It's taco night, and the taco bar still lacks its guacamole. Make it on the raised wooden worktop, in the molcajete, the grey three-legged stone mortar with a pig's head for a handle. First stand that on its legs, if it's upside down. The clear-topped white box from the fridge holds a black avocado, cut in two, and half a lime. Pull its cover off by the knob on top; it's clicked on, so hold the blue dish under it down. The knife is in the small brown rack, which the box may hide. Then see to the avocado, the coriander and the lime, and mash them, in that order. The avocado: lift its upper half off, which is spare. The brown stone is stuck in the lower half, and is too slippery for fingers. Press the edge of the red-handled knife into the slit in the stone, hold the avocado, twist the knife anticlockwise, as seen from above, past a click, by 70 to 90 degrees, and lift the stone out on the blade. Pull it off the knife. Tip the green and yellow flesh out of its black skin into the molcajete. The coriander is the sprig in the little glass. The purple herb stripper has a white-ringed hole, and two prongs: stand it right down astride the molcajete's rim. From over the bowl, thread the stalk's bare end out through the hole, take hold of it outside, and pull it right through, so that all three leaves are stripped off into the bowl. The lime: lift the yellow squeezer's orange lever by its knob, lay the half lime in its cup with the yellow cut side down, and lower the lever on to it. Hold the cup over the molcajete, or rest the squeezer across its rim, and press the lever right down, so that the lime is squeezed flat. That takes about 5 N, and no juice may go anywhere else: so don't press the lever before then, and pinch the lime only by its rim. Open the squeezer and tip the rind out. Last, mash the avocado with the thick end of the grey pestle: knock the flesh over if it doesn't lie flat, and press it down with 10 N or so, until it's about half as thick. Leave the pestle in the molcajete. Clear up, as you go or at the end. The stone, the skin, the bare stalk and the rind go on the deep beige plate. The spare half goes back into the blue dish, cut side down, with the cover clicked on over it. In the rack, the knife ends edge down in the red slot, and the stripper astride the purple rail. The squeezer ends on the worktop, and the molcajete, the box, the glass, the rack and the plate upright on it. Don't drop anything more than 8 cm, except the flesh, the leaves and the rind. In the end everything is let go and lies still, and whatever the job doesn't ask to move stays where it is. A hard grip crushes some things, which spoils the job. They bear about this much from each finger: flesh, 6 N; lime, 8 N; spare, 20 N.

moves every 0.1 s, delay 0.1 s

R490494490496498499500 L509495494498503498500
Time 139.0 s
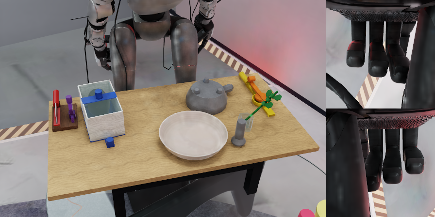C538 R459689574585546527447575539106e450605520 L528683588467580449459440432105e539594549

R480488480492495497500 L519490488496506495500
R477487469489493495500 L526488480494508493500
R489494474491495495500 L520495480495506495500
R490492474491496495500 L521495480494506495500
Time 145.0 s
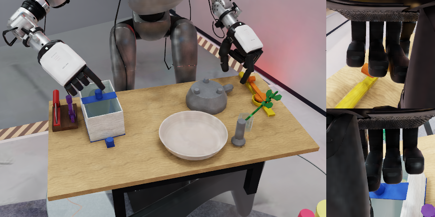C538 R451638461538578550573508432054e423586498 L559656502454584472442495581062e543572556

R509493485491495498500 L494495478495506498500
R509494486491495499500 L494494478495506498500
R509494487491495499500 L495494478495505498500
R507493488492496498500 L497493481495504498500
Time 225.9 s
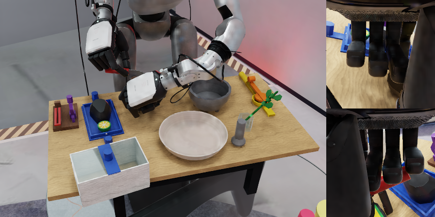C538 R472640478558581489483499401017e434561520 L485665468498573568600499503056e548607479

R501499497498499498491 L498483492500499501505
R502497494496499496491 L499470488500500501505
R501497495497499496491 L499473490500500501505
R500500494496499496491 L508476488500495503505
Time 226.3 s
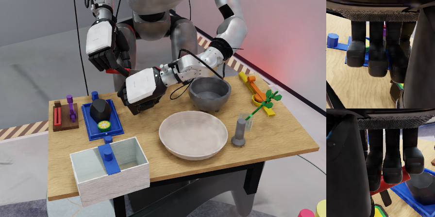C538 R472639477560579487483497401017e433562519 L484659465497573568600500504057e550606479

R501501492495498495491 L518477485499491506505
R501502494496498496491 L515482487499492505505
R502501492496498496491 L517486488500489508500
R503501489494498495491 L521488487500486511500
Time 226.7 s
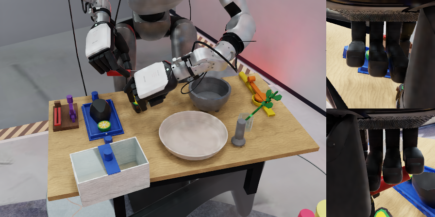C538 R474639474565575485486492401017e431565518 L490652461486573567599506513057e557604482

R506501484493497494491 L529488483500481512485
R507502483493496494491 L526487481500481513485
R510502479493496495491 L524486482501480513492
R512503477494496496491 L524488482502479512500
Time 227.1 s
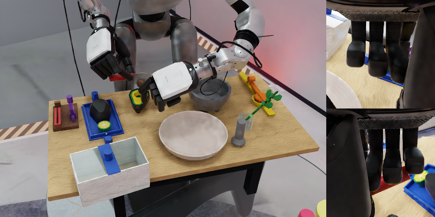C538 R476639469570568481489485402017e429571517 L499650457465570563593517533051e564603489

R514502476495497497491 L525489483503478511500
R514502475495497497491 L524489483503479511500
R516500474495497498491 L524490483503479510500
R516500474496497498491 L524491483503478510500
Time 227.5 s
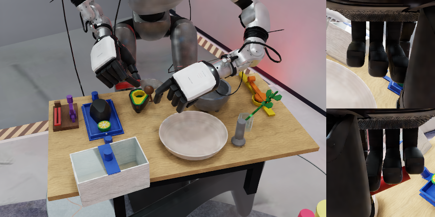C538 R483640460575563480493479403017e429579515 L507647453439560552577528558049e569602497

R516500475497497499491 L525492484504478509500
R516500474497497499491 L524492484504478508500
R517499474498498500491 L523491485504478508500
R517499474498498500491e507525497 L522492485504477508500
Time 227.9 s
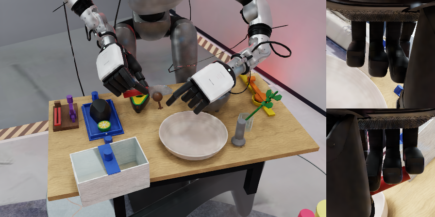C538 R489641452576562482497476403017e430588513 L514645449422550537556531577049e571601505

R518498474 L522492486505477507500
R518499475498497501491 L523493486505478507500
R518497474498497502491 L522493486505478506500
R518497476499497501491 L521494487504479506500
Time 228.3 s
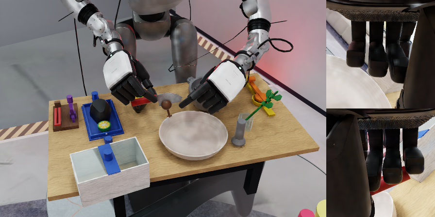C538 R495641445577562483498476403017e432595512 L519643446411541520534530589049e571601511

R512496483 L515497492503485503500
R510498485 L514497493503487502500
R510498485498499500491 L513498494503487502500
R511497483 L513498495503486502500
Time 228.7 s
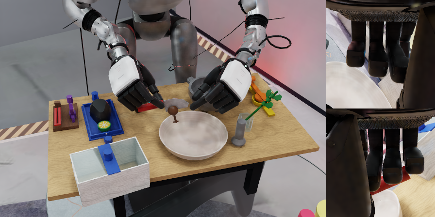C538 R500642440577562486501477403017e434602508 L524641443406534502512527596049e571600516

R506498489 L510500497502491501500
R502499493 L503503498501495500500
R501499494 L498506499501497499500
R502498493e505505501 L496509500502497499500
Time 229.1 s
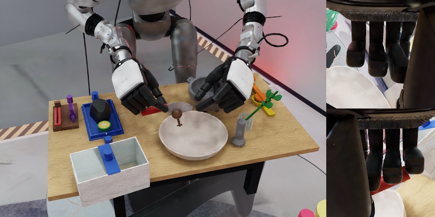C538 R501644439576564487502478402017e436605507 L526640441405530493501525597049e570600519

R502497493497500500491e505505501 L494510501502498498500
R502496492497499500491 L494510502501498498500
R501496492496499500491 L494510502501498498500
R501495492496500499491 L496508503
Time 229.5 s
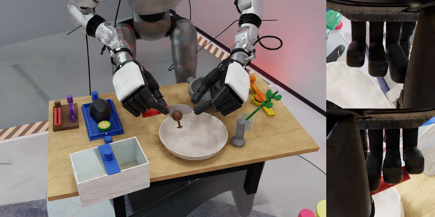C538 R501646439576564488502479402017e437605507 L524642440405529490497524597049e569602519

R501494493497500499491 L498507504501501497500
R501492492497501499491 L499505504500502497500
R501492492497501499491 L499504504500502497500
R501492492497500499491 L499504504500502497500
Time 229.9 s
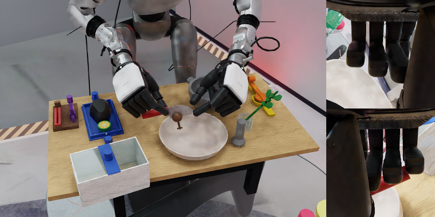C538 R501647439576564487502479402017e437606507 L523643440405529489496523597049e568602519

R502491493497500499491 L500504504500502497500
R501493495 L500503504
R500495496 L500503503e497502503
R499498497 L499502502e497502503
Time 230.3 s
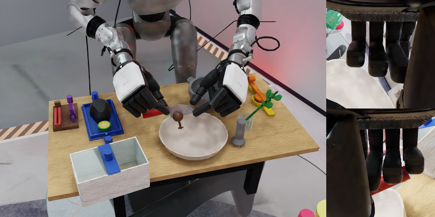C538 R502645437576563486502477403017e437606507 L523644441406531490498523597049e568603519

R499499498
hold
hold
hold
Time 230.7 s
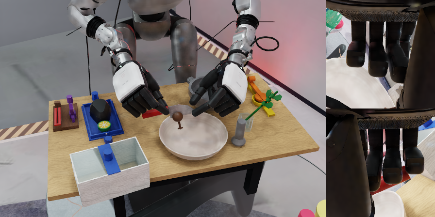C538 R501644437576563486502476403017e437606506 L523644441406532491498523597049e567603519

R500504500 L493505499
R501507500 L486510498
R501510500 L481515499
R501512501 L480518499
R501512503 L481518500
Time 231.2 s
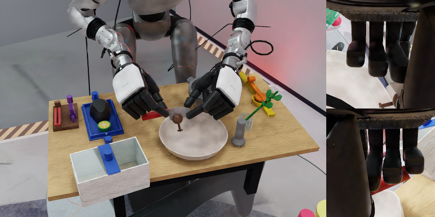C538 R501647436576563485502475403017e438607506 L517647440405531490498524597049e564606518

R501510503 L483516500
R502509502 L486513501
R502505502 L490508501
R502503502 L494505501500500500468
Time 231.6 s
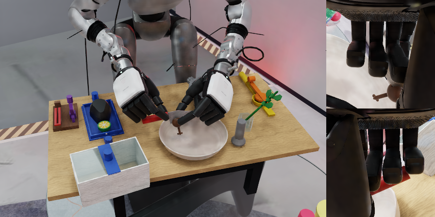C538 R502649436576564485502475403017e438608506 L513651440406531491498524597049e561609517

R501502502 L497502501500500500468
R501502502 L497501501500500500490
R501501502 L496501502500501500505
R501501501 L496500502
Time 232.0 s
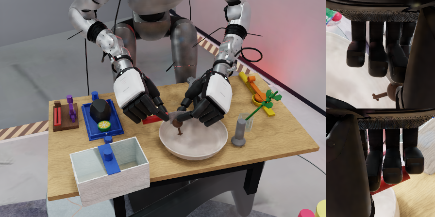C538 R502650437576564486502476403017e438608506 L513651439406532490498524597012e561609517

L497500501
L497500501
L498500500
L500503499
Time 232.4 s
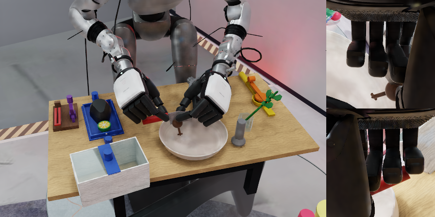C538 R502650437576564486502476403017e438608506 L512651440406532490498524597012e561609517

L501506499
L502506499
L503507499
L504509499
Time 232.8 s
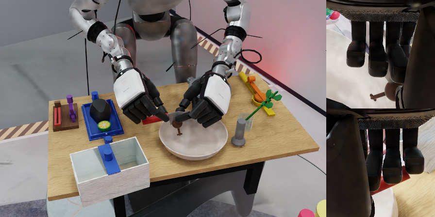C538 R501650437576564486502476403017e438608506 L512652439405531491499525597012e560610516

L504508499
L505510499
L505510498
L505510499
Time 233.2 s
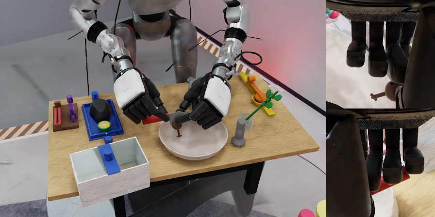C538 R502650437576563486502476403017e438608506 L512654439405531491499525597012e560610515

L504505500
L502503500
L502502500
L502502500
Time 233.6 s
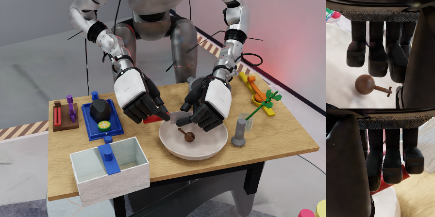C538 R502650437576563486502476403017e438608506 L513655439405531491499524597012e560610514

L502502500
L502502500
L502502500
hold
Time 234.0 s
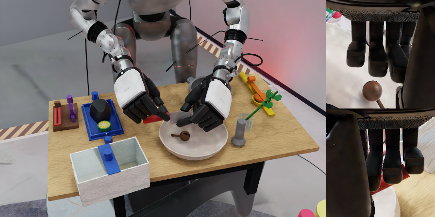C538 R502650437576563486502476403017e438608506 L513655439406532491498524597012e560610514

hold
hold
R487492500 L511492501500500500523
R476484500 L521484502500500500523
R473479510501500495491 L527476508500501500514
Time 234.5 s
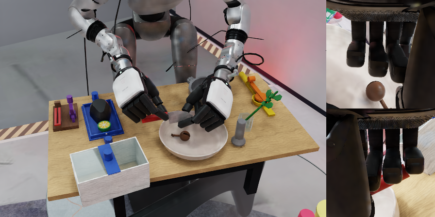C538 R498648437576564486502477403017e436604507 L517655440406534492499523597023e562608516

R478478520502501491491 L526472513500503499506
R484480523502501489491 L522474514499504499505
R491483526502502488491 L519480517499506498505
R496488531504503488491 L518485520498507496505
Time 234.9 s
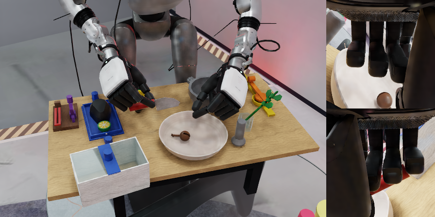C538 R492642446582556487498480402017e431593512 L526649446407537497505521598025e569600520

R497494539506504488491 L521489525499508494505
R499497530505503491491 L514490516498505497505
R495499531506504492491 L516490516498505496500
R490502535509506493491 L520491520498506495500
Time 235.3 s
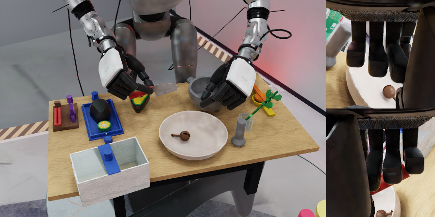C538 R491639455587546485491485401017e431587516 L531648455410543505515520597025e573593523

R486504541512508492491 L526493525498507492500
R483505537512510494491 L526492524497507492500
R478505533512511496491 L527493526496507491500
R476506529511511498491 L527493525496506491500
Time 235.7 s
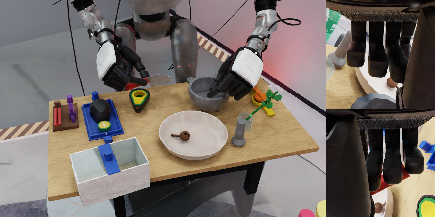C538 R484640467588542480479497402017e432581519 L539647466416552514526517595025e576585526

R473508525511512499491 L529493524495506490500
R470509521511514501491 L531492524494506488500
R470509519512514502491 L530493522494505488500
R465510517512516503491 L532492521492504487500
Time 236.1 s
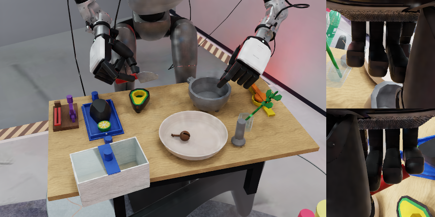C538 R477640472586543472467505406017e433576521 L547646476423561517534517592025e577578528

R460512515512517505491 L534493520490503485500
R468511513510514505491 L528494514492502488500
R466511510510514506491 L526495510492500487500
R462511508510516507491 L527494508491498486500e488497520
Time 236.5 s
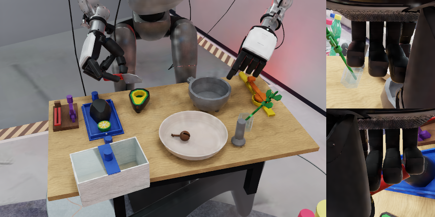C538 R466642474578549461450512414017e434571522 L556644483434574515542520589025e574574534

R467510508509513506491e505489504 L523495506492497488500e488498518
R464511506508514507491 L522494501491497488500
R461512504508516508491 L520494500491496487500
R466511505508513507491 L519495500492494489500
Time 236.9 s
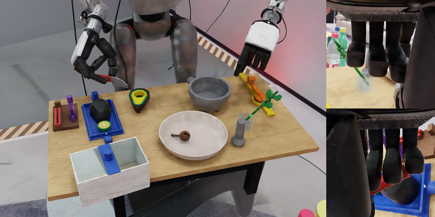C538 R455644473567556451435514426017e435569523 L562642486444583505542523588025e570574540

R463511505508514508491 L517495496492493488500
R459511503508516509491 L517495494491492488500
R464510504507514508491 L515495495493492490500
R462511503508515508491 L515496493493492489500
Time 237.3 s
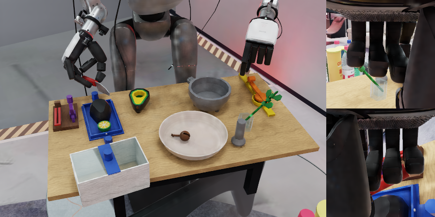C538 R446646471556562445424513437017e435569524 L565642484454588495539526588025e565574545

R459512502507516509491 L514495491493490488500
R463511502507514508491 L513497493494491490500
R463512502506514509491 L511497492495491490500
R464512501506514509491 L511498492495491491500
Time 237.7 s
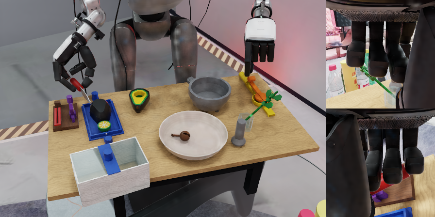C538 R435649469540568438412509453017e435571523 L567641481466592483534530589025e559577549

R463511500506514509491 L509497491495490491500
R473508504506509507491 L507498495498494494500
R476507505505507506491 L505499496499494495500
R476506504504507506491 L505499496499495496500
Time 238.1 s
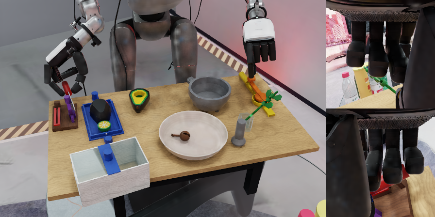C538 R428651467530571436407506464017e435574523 L568640478474593475529532590025e554579551

R474506504504507507491 L505499496498494496500
R476505505504506507491 L505500498499495497500
R479504505504505506491 L505500500499495497500
R480503505504505506491 L504500500499496497500
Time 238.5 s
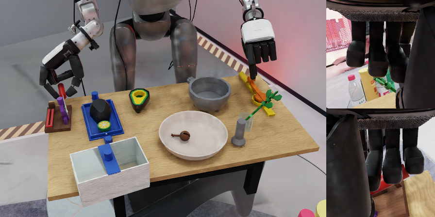C538 R424653466523572435405504470017e434577523 L569639476479593471526534590025e551581552

R480503505504505506491e503503503 L504500500499496498500
R481502505503504506491e504504503 L503500499500497498500
R481502505503504506491 L503500500500497498500
R485502507503502505491 L503500501500497498500
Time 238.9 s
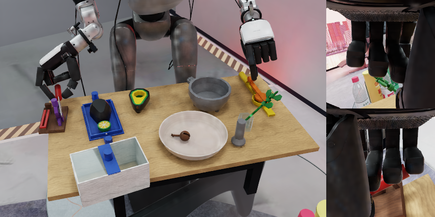C538 R421653465519573435403502475017e435579523 L569639474482593469525535590025e550583552

R486501507503502504491 L503501503
R487500508503501504491 L503501503
R488500508503501504491 L503501503
R489501508503501504491 L503501503
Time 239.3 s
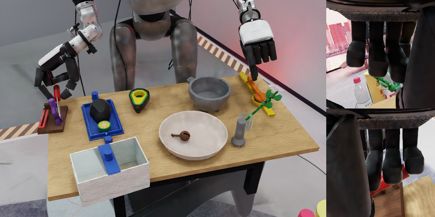C538 R421654465517573434403502476017e435579523 L569639474484593468524535590025e549583552

R489501508503501504491 L502501503
R490500507503501504491 L502500503
R493500505502501502491 L502500502
R497500502
